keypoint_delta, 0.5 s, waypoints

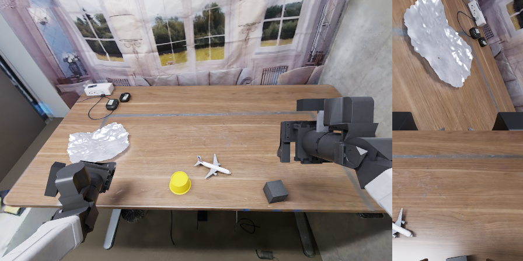R 261 427 309, -2 68 73, 100 1 2, 74. L -294 545 345, -27 41 87, 40 -78 49, 30. Camera 645, -1 73 69, 100 2 0

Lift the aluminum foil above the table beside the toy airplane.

L479568540414480471475503485
